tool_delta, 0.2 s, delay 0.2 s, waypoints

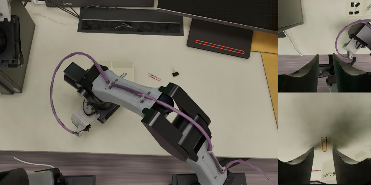R -61 805 273, 4 100 3, -74 1 68, 37. L -264 507 269, 0 88 48, 100 1 -1, 27. Camera 818, 2 93 36, 100 -3 0

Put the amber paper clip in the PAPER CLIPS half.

R512499508502505498463 L500500501499499499499
